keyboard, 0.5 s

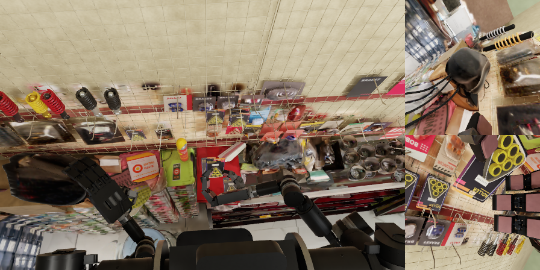R 48 1191 357, -42 77 49, -88 -48 -1, 43, tips -28 91 160, -18 149 175, -37 154 137, -35 173 111. L -438 1152 286, -6 35 93, 94 33 -6, 122, tips -34 -91 164, 69 -223 214, 64 -249 188, 62 -267 155. Camera 1447, -1 91 41, 100 1 0

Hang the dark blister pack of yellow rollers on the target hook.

R> d6 r14 w1 i3 l1 x1
